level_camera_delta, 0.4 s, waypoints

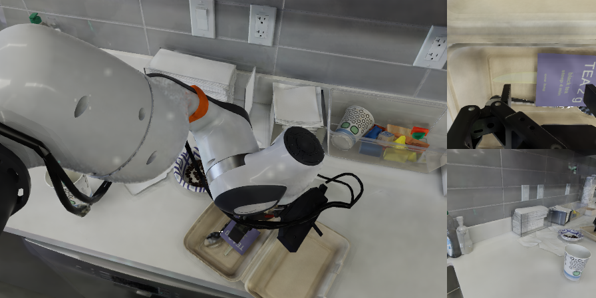R 55 704 381, -18 97 15, -61 1 -79, 82. Camera 735, 0 76 65, 100 0 0

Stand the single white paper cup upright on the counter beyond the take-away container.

R440400510486500481507
